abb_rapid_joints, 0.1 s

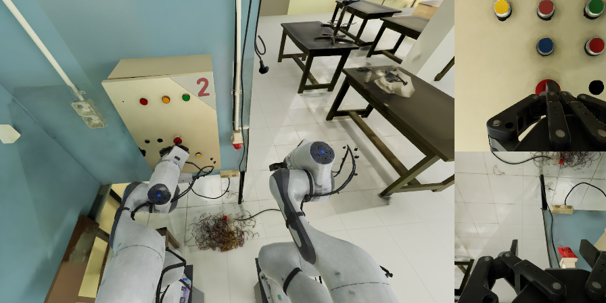R joints -2 -63 -7 -160 -3 127 -9, 353 -308 1213, 49 -1 -87, -3 100 -2, 88. L joints 11 -48 -24 -166 0 190 -20, 479 171 1290, 94 1 -33, -1 100 0, 1. Camera -123 -33 1890, 67 -3 -75, -8 -100 -3
T_ROB_R: MoveAbsJ [-2.3,-62.8,-7.0,-160.2,-3.3,127.0,-8.8], vmax, fine, tool0;
T_ROB_R: g_MoveTo 88.4;
T_ROB_L: MoveAbsJ [10.5,-48.2,-23.7,-166.3,-0.1,190.4,-19.7], vmax, fine, tool0;
T_ROB_L: g_MoveTo 0.8;

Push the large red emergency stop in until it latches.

T_ROB_L: MoveAbsJ [12.4,-43.8,-24.3,-163.7,0.5,191.8,-19.0], vmax, fine, tool0;
T_ROB_L: g_MoveTo 0.3;
